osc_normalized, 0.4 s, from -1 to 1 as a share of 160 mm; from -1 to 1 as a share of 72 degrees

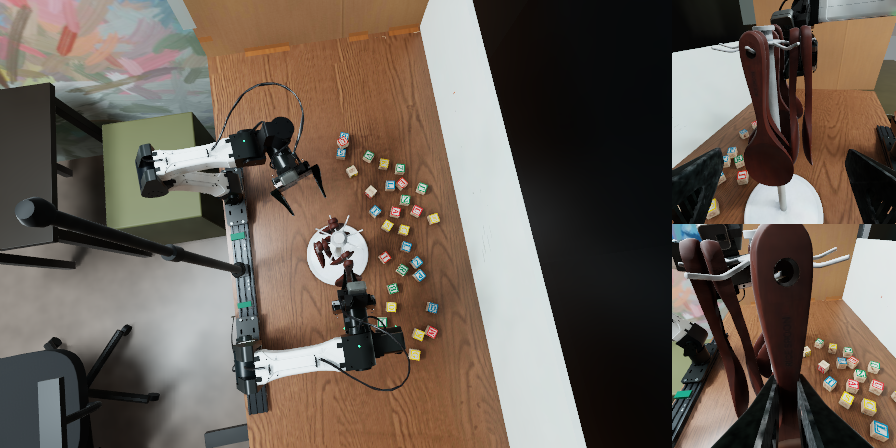R 335 -79 350, 0 98 -19, 100 -1 -1, 14. L 259 115 347, 36 -93 -9, -93 -35 -7, 91. Camera 299 -120 1261, 3 18 -98, 99 -15 0

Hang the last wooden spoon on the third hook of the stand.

[-0.003, 0.008, -0.004, 0.000, 0.000, 0.002, 1.00, 0.000, 0.000, 0.000, 0.000, 0.000, 0.000, -1.00]
